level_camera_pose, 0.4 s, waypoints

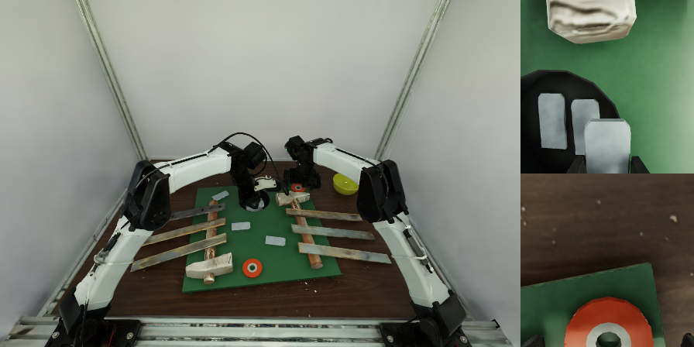R 165 612 666, 2 94 33, 100 0 -7, 88. L -14 591 558, 27 95 13, 13 10 -99, 29. Camera 665, 1 63 77, 100 -1 0
R541653417502594533600500493088 L497648390527595513513510401029

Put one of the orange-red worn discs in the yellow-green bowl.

R541652417501594534600501494088 L497648395530594514512510401012
